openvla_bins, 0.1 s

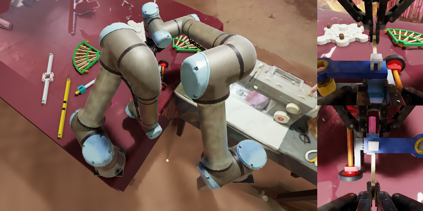R -26 -302 1134, 3 37 93, -99 -9 6, 6. L -33 -206 1145, 9 -53 85, 99 9 -5, 25. Camera 975, -1 -47 -88

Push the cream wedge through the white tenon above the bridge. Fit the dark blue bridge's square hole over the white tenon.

128 128 128 128 128 128 0 128 128 128 128 128 128 0
